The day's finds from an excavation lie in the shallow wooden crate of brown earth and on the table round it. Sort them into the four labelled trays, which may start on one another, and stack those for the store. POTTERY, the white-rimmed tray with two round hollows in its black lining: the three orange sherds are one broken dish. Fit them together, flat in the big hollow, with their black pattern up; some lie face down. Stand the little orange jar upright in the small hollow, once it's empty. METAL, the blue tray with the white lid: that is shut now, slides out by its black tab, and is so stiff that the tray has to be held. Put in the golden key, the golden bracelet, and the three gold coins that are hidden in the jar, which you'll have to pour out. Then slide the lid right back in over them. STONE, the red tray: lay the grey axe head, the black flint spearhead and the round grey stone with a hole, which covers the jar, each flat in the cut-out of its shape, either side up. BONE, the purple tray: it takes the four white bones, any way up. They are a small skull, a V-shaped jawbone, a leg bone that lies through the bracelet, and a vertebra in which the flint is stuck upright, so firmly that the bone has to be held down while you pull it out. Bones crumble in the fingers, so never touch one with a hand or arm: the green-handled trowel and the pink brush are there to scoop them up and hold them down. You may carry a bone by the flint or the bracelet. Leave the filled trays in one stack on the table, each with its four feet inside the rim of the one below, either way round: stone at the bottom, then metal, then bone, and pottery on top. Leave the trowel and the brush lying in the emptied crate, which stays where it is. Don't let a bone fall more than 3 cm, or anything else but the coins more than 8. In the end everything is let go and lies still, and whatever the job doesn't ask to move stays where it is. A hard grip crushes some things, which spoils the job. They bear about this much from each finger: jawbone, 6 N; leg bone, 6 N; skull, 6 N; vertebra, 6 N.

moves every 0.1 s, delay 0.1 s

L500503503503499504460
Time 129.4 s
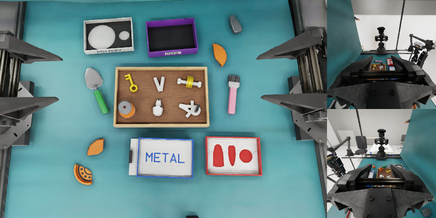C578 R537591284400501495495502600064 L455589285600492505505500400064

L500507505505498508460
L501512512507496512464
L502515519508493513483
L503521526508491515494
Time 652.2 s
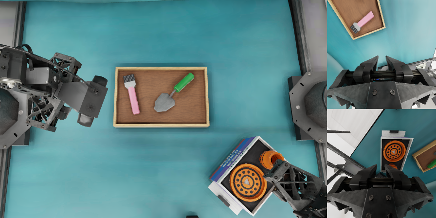C578 R562633233501600498428503570036 L446633285504600503469504405034

R522480506499495500515 L499500500500500500515
R532484508500492500506 L500500500500500500506
R539491511501489500500
R538498511502489499500
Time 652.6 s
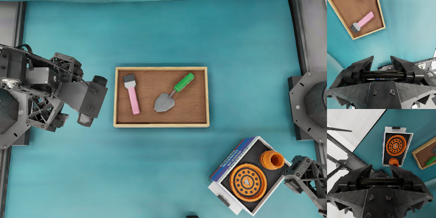C578 R569626235500600496425503566060 L446633285504600503469504405059

R537507512502489499500
R535515512502489498500
R532517511502490499500
R521514508502493499500
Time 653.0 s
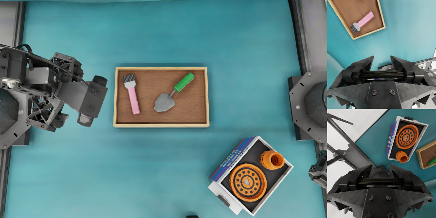C578 R581626238500600495418502557061 L446633285504600503469504405059

R515516506502495499500
R512518506502496499500
R511519505502496499500
R510517504502496499500
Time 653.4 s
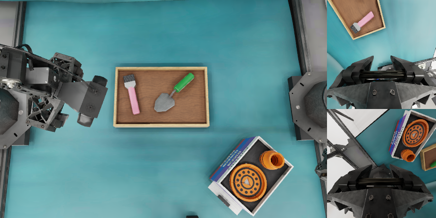C578 R586629240500600495414502552061 L446633285504600503469504405059

R509516504502497499500
R507513503502498499500
R506513503502498498500
R505514504503498498500
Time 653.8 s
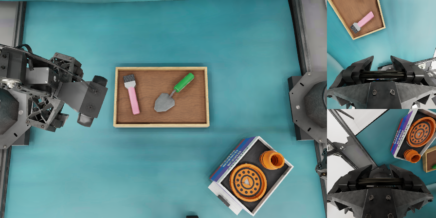C578 R588632240500600495413502549061 L446633285504600503469504405059

R505516504503498499500
R505514503502498499500
R504512503503498498500
R503509503503499498500
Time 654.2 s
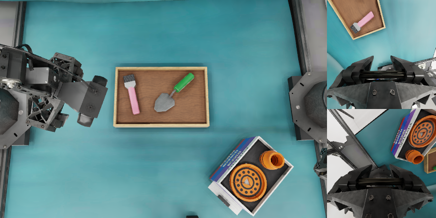C578 R588634240500600495413502549061 L446633285504600503469504405059

R503508503502499498500
R503508503503499498500
R503508503503499499500
R502506503
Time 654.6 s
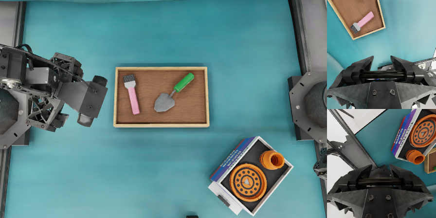C578 R589635241500600496413502549061 L446633285504600503469504405059

R502504501
R501502500
hold
hold
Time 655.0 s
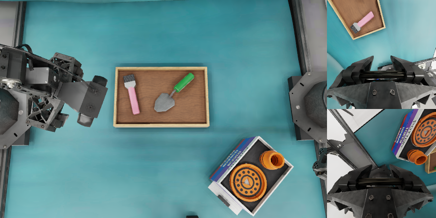C578 R589636241501600497412502548061 L446633285504600503469504405059

hold
hold
hold
hold
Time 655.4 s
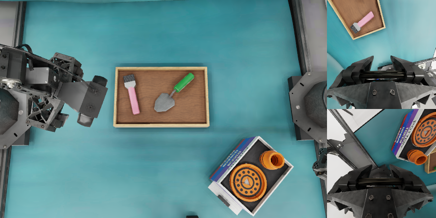C578 R589636241501600497412502548061 L446633285504600503469504405059

hold
hold
hold
hold
